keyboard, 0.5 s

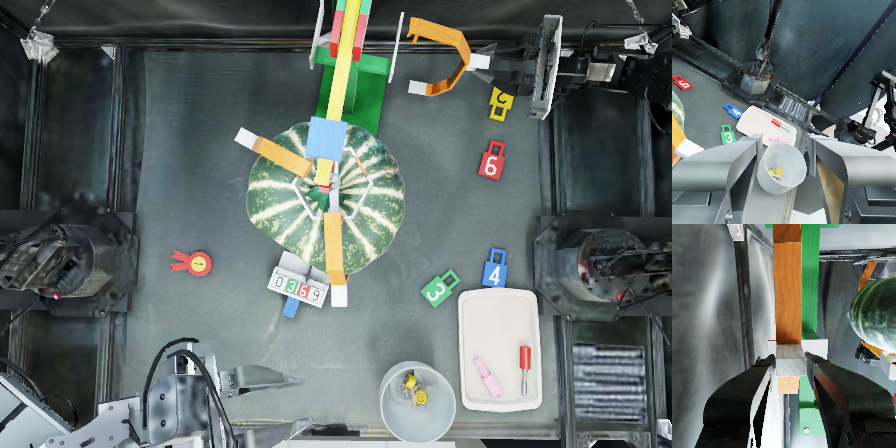R 231 673 315, -95 25 16, -17 1 -99, 22. L -40 490 -149, 93 35 9, 24 -43 -87, 34. Camera 853, 0 100 9, 100 0 0

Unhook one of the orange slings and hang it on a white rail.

R> a2 f1 x11
